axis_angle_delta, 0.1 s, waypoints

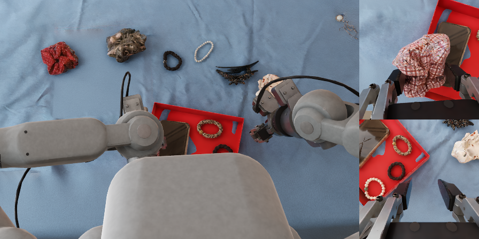R 395 -195 129, 26 18 -95, 57 -82 0, 47. L 369 84 91, 20 2 -98, 14 -99 1, 58. Camera -36 14 1327, 36 -1 -93, -4 -100 0

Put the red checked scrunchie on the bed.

right position: 0.5 1.6 -0.5; rotation: 0.23 0.38 0.90 0.9; gripper: 0.1
left position: 0.8 6.5 0.0; rotation: 0.06 -0.04 -1.00 6.0; gripper: 1.7
